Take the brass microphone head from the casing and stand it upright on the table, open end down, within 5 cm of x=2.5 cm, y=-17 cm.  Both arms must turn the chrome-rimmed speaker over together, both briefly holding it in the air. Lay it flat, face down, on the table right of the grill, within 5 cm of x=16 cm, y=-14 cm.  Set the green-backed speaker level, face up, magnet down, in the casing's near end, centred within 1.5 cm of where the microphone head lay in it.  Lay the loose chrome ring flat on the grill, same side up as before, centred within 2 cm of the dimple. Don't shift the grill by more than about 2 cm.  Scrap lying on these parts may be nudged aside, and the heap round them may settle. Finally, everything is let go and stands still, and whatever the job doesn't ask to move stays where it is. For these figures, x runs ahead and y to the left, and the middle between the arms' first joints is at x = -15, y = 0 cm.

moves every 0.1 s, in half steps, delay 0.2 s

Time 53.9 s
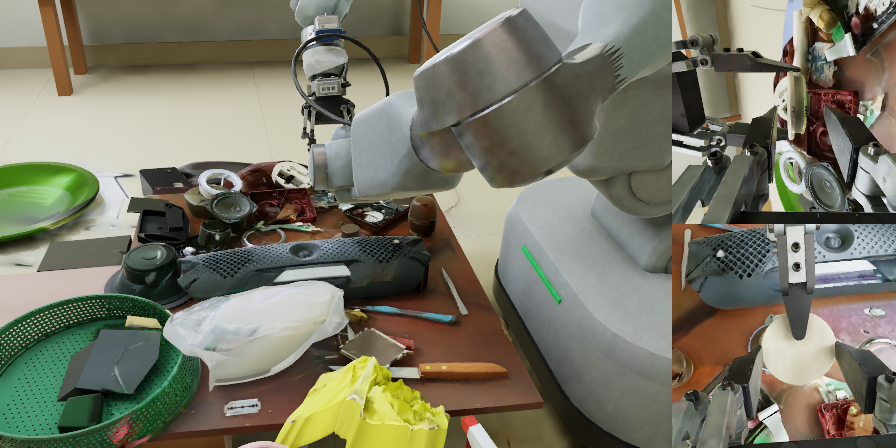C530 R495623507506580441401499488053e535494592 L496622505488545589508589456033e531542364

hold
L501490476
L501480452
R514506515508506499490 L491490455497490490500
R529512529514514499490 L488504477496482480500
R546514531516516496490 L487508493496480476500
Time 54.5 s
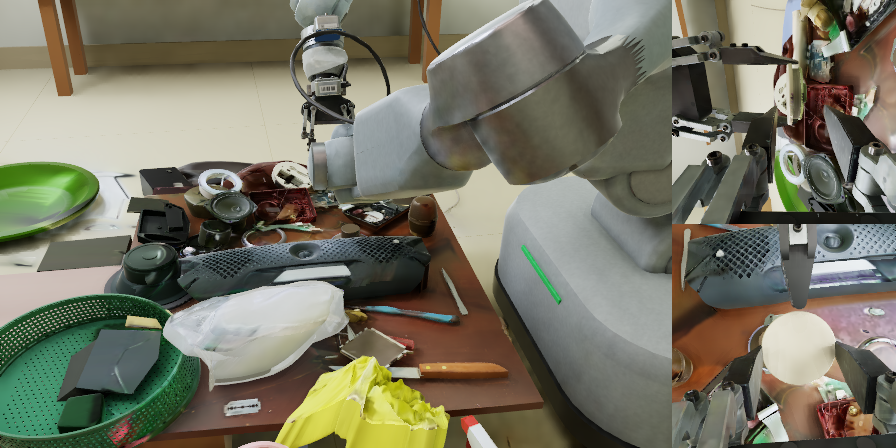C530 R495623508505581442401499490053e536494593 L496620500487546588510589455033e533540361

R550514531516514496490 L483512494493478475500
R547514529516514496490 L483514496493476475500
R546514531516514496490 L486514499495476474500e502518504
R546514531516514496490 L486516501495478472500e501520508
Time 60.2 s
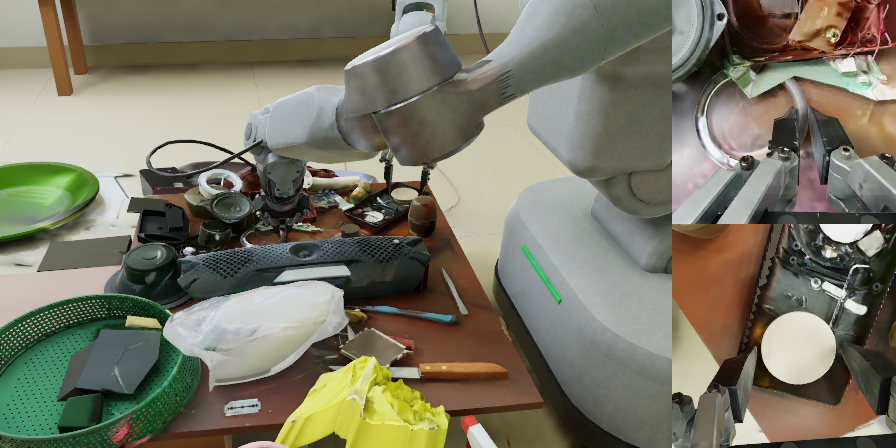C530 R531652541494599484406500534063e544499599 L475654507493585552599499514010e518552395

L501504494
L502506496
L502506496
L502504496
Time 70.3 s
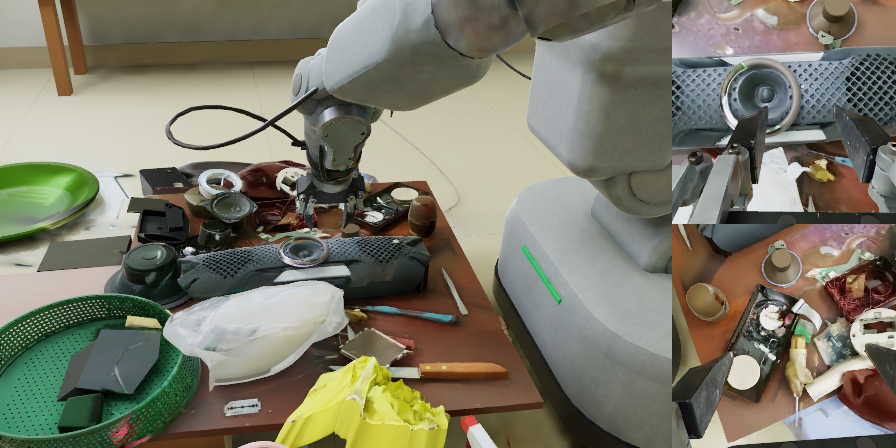C530 R510611541488587452403499523095e570473597 L495622463495586550599498514053e535512355

L491442493502502504519
L494474503502500504506
L501490506
L499490506
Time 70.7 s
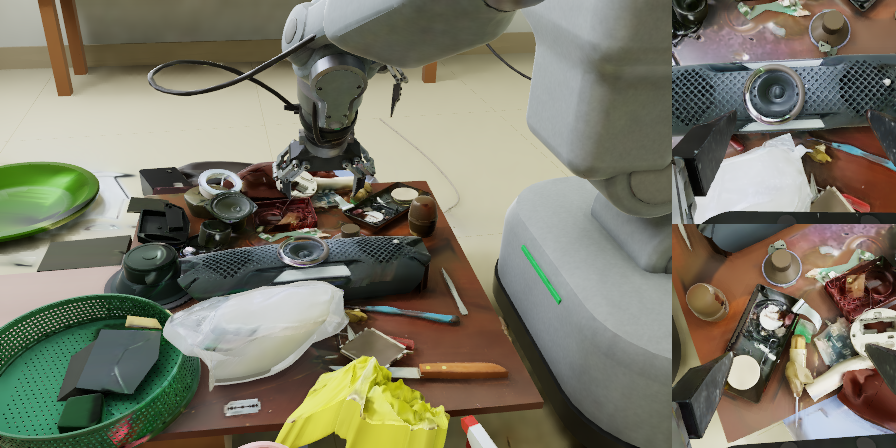C530 R510611541488587452403499523095e570473597 L494610459494586550599499514089e540506351

L499490506
L499490506
L496492504
L498496502
hold
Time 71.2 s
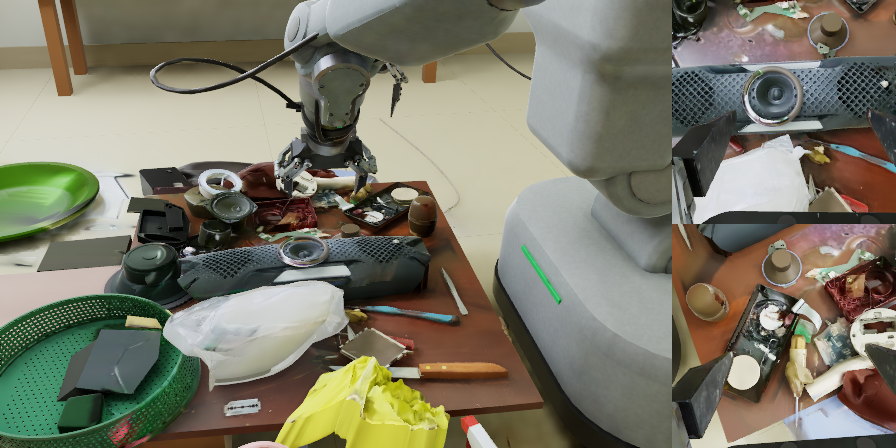C530 R510611541488587452403499523095e570473597 L494610460494586551599499514089e541506351

hold
hold
hold
hold
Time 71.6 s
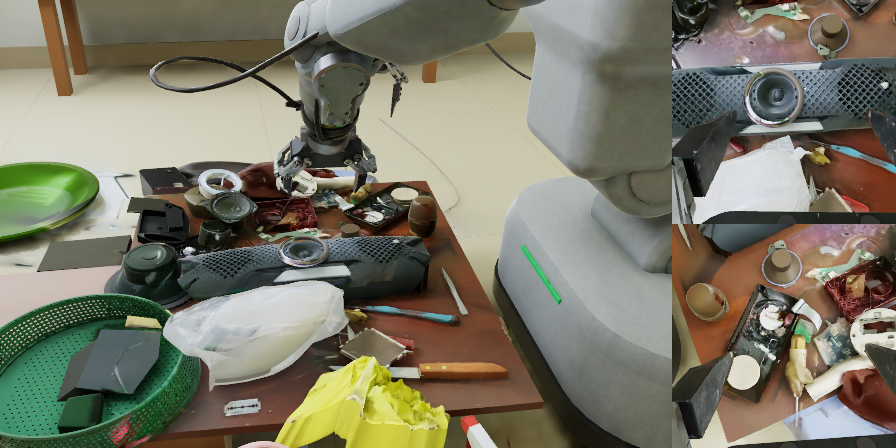C530 R510611541488587452403499523095e570473597 L494609460493586551599499514089e541506351

hold
hold
hold
hold
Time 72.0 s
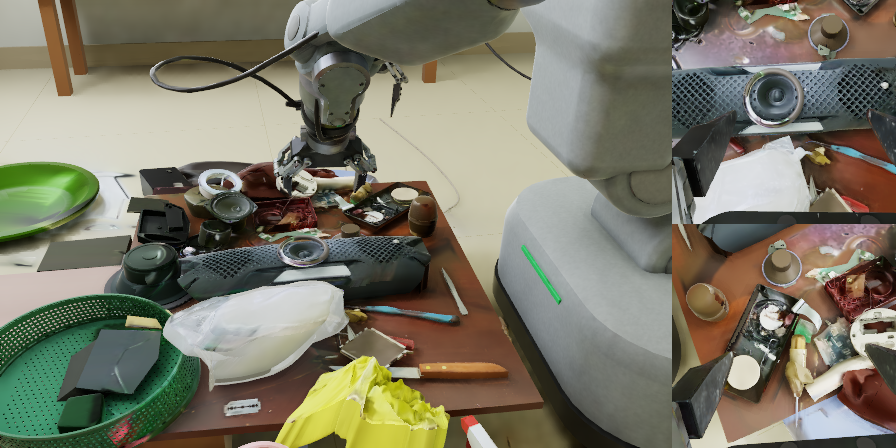C530 R510611541488587452403499523095e570473597 L494609460493586551599499514089e541506351

hold
hold
hold
hold
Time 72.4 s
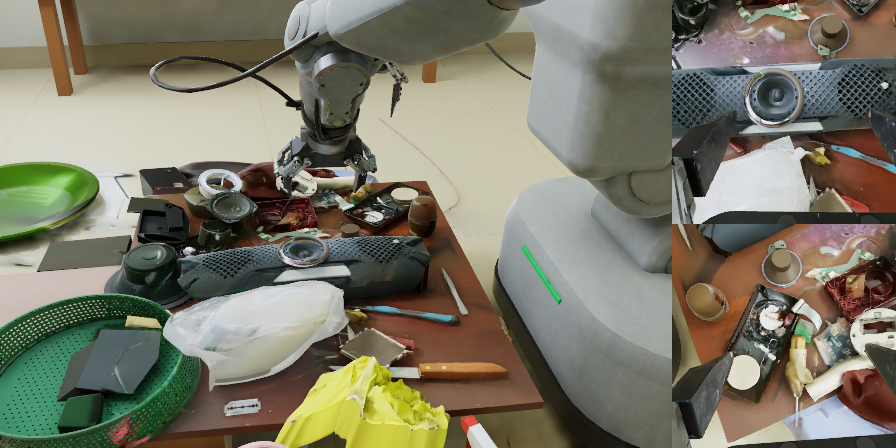C530 R510611541488587452403499523095e570473597 L494609460493586551599499514089e541506351

done
